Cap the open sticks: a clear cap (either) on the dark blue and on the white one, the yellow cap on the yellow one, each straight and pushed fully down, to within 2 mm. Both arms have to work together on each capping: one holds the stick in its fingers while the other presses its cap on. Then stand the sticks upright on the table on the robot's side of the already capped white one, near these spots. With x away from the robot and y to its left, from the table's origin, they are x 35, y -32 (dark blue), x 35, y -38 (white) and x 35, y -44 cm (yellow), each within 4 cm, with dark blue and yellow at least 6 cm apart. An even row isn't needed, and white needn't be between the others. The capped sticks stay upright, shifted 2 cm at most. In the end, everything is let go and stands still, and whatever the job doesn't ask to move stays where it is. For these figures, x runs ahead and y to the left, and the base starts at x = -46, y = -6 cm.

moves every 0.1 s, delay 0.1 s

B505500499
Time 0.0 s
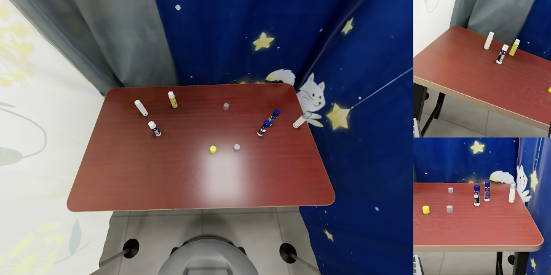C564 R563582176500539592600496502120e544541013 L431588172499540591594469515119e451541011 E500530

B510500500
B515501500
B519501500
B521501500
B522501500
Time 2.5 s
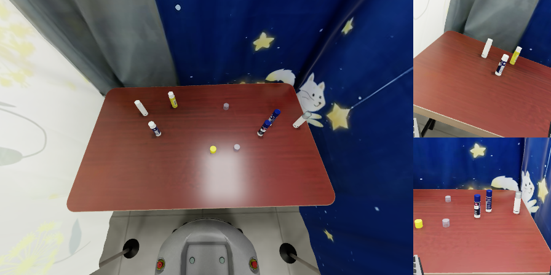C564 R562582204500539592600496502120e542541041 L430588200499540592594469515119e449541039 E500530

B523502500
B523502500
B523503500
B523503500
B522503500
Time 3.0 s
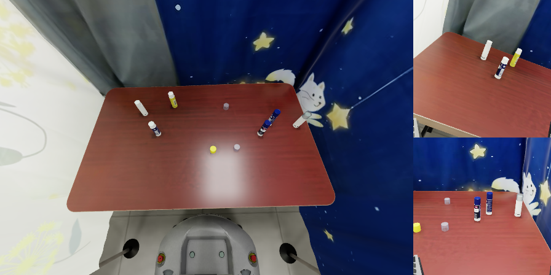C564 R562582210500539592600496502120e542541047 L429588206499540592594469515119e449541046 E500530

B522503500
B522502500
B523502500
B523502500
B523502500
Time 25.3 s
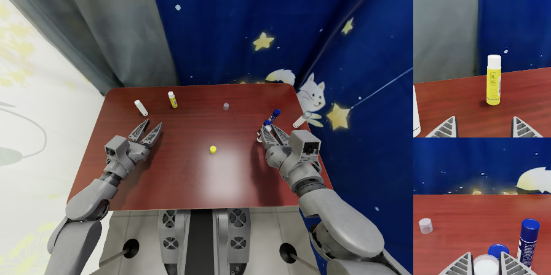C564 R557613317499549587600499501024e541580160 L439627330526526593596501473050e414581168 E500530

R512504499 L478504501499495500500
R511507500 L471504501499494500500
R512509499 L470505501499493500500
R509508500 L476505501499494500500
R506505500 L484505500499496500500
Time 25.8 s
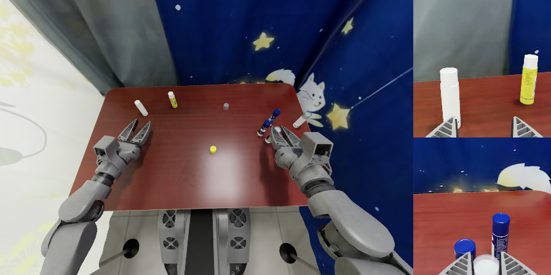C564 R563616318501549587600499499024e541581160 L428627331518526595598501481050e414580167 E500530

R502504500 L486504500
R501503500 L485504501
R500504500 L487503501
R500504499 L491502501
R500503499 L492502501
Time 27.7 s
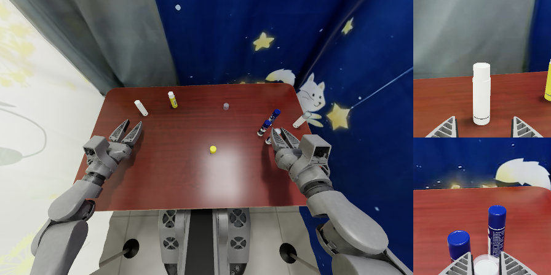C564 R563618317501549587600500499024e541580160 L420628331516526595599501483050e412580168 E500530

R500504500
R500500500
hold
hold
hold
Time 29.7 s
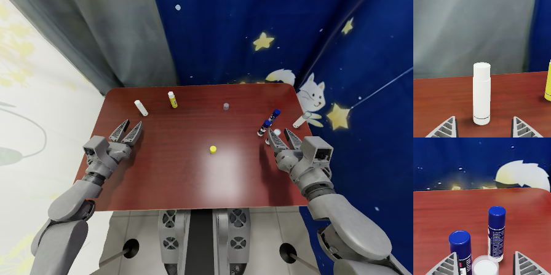C564 R563615314501548588600500499051e541579156 L420628331516526595599501483050e412580168 E500530

R477505472499495500500
R474507477499494500500
R475508496499495499500
R472510513500495499500
R473510522500495499500
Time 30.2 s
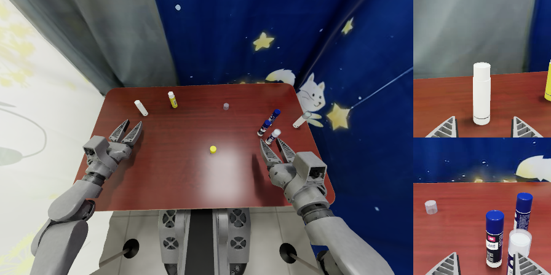C564 R551619307493549587600500508051e541576149 L420628331516526595599501483050e412580168 E500530

R484504517500496499500
R485504519500496499500
R479508524500495500500
R475508528500495500500
R484504519500497499500
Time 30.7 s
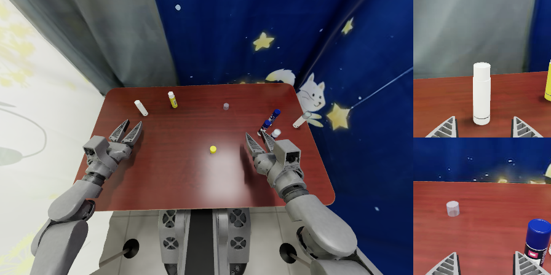C564 R540622318486549586599501516051e543580158 L420628331516526595599501483050e412580168 E500530

R486503521500496499500
R482506527500495499500
R480505533500495499500
R487502523500497499500
R489502524500496499500
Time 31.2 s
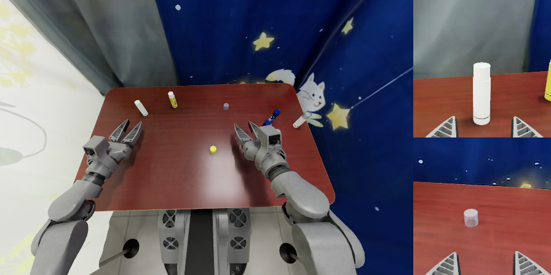C564 R532624329481548585598500522051e543583171 L420628331516526595599501483050e412580168 E500530

R487504527500495499500
R487502528500496499500
R488500524501497500500
R492499516
R493499513
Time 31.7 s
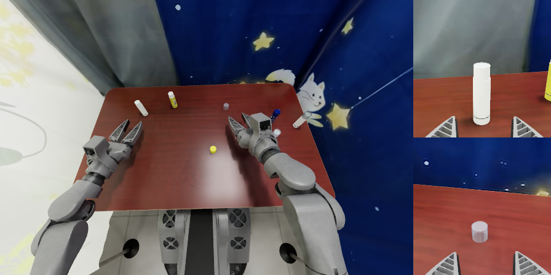C564 R527626340476549584596500527051e544585182 L420628331516526595599501483050e412580168 E500530

R492500512
R493499512
R495499510
R496499509
R497499507
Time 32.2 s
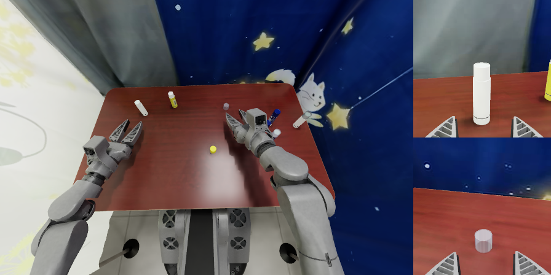C564 R525627344475549584596501528051e543585186 L420628331516526595599501483050e412580168 E500530

R497498507
R497499507
R496499507
R497499506
R498499504
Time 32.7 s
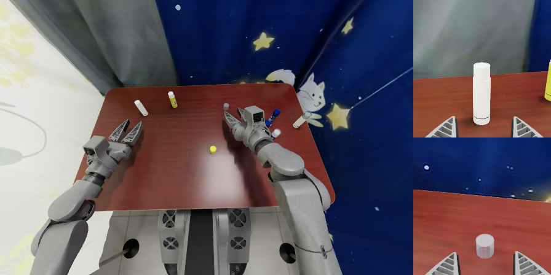C564 R524627346475549584596501528051e542585188 L420628331516526595599501483050e412580168 E500530

R499499502
R499499501
R499499501
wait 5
R497505511500499499500 L501502515
R494511522 L503504530
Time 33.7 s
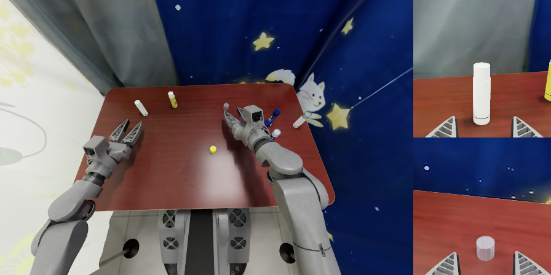C564 R523628348475549584596500528051e542585190 L419629333516527595599500484050e412580171 E500530

R494511525 L505501536
R497506516 L502498525
R497505513 L501497521
R497507513 L501499521
R497506513 L501499520
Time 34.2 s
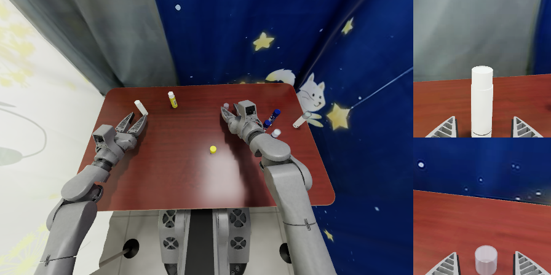C564 R520632357475549584596499529051e541584198 L421631345517527595599500483050e412581181 E500530

R498504510 L500498517
R498504508 L500498514
R498504506 L500498512
R498503505 L500498510
R499502504 L500498509
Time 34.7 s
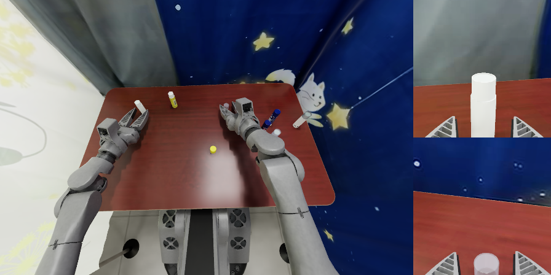C564 R519634361475549584596499529051e540583203 L422631350517527595599500483050e412581187 E500530

R499502504 L500499508
R499503504 L499499508
R499503504 L500498508
R500502503 L500498507
L499498505
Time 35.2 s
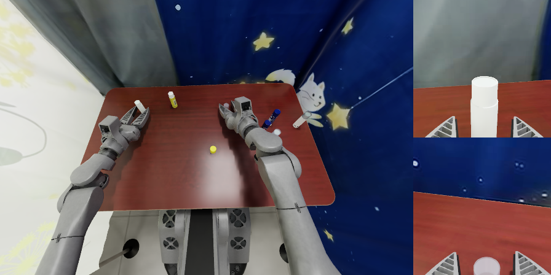C564 R519635362475548584596499529051e539582204 L422631353517527595599500483050e412581190 E500530

L499498503
L499498502
L499498502
L500498502
L500498502
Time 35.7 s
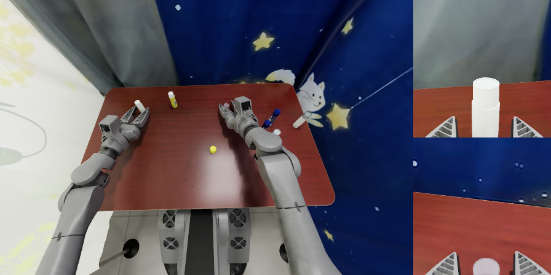C564 R519635362475549584596499529051e539582205 L422631353516527595599501483050e412581190 E500530

hold
hold
hold
hold
R500501500499499500460 L500501500500499500460
R500501500499499500460 L500501500500499500460
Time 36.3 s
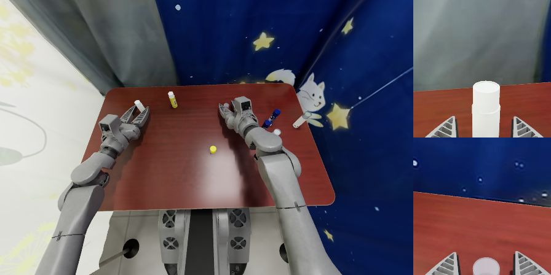C564 R519634363475549584596499529031e539582205 L421631353515526595599501484030e412581191 E500530

R500501499500500500470 L501501499499500500469
R500502499500500500478 L500501499499500500477
R500502499500500500478 L500503499499500500477
R500502499499500500478 L500503499500500500477
L500502499
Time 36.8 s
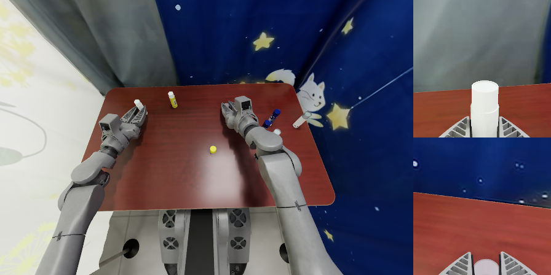C564 R519635363475549584596499529024e540582205 L422631353515527595599501484023e413581190 E500530

hold
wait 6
R499493500 L505492494
R499486500 L510484487
R499479499501499500490 L522490486499503500490
R498477498501498500490 L531498488499506500490
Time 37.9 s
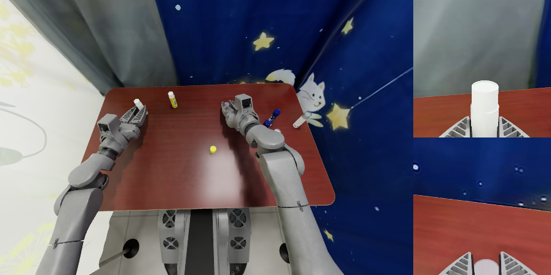C564 R519630363475549583595499530024e540582205 L426626350517526595598501482023e413582187 E500530

R499480497500497500490 L532501490499507500490
R498481494500497500490 L534501490499509500490
R497480491500497500490 L536502491500511500490
R496482490500497500490 L533502492500510500490
R495486487500497500490 L533500492500509500490
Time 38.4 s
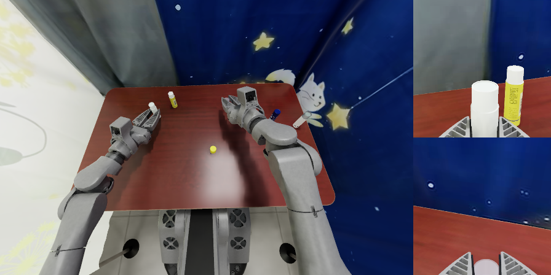C564 R518620359471549582594499534024e543583203 L444627345531527591595501468023e413582185 E500530

R492488484500496501490 L536499492500510500490
R492489483500496501490 L534499492500510500490
R492489484500497500490 L533498493500510500490
R491489483500497500490 L535498494501511500490
R491490483500497500490 L533498494501510500490
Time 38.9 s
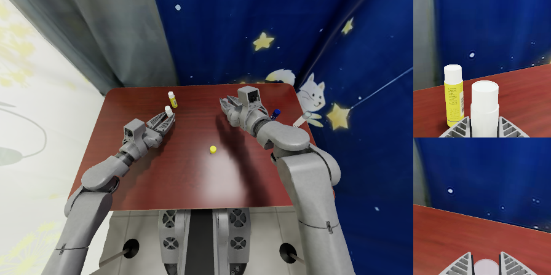C564 R514614351466549580592499540024e545584199 L462627341546527584587500452023e412581187 E500530

R491490484500497500490 L532498494501510500490
R489488485500496501490 L535498494500510500490
R489488486500496501490 L533498494500510500490
R489487487500497500490 L533498494500510500490
R487486487500496500490 L534498494501510501490
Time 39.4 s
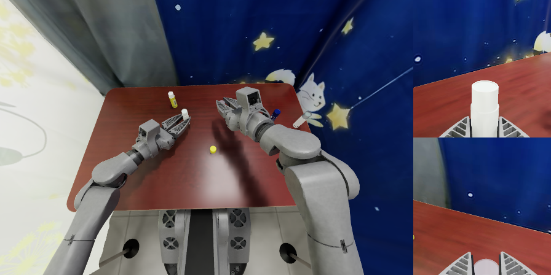C564 R509608344462549578589499545024e547584195 L479628337560528575578500437023e412581192 E500530

R487487488500496500490 L533497494501510500490
R488492487 L531498494501509500490
R488496486500498501490 L528498495501507500490
R490499487500498501490 L524497496500506500490
R491499489 L521497497500505500490
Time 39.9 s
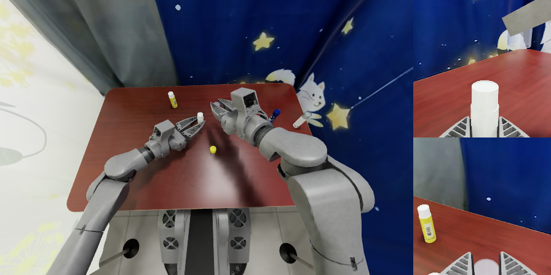C564 R504605338458549576587499549024e548585193 L494628334570527566569501427023e413581197 E500530

R493499493 L514498498500503500490
R496500494 L512499498
R497501495 L511500498
R497501495 L510500499
R498500496 L507500500
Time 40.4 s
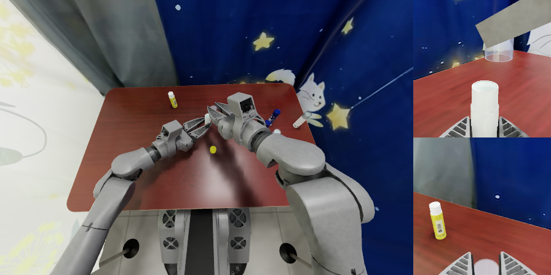C564 R501605335457549576587500550024e548585190 L500628332572527564566501425023e414581198 E500530

R498500497 L506500500
R499500498 L505500500
R499499498 L505501499
R499499499 L504501499
R498499499 L504501500
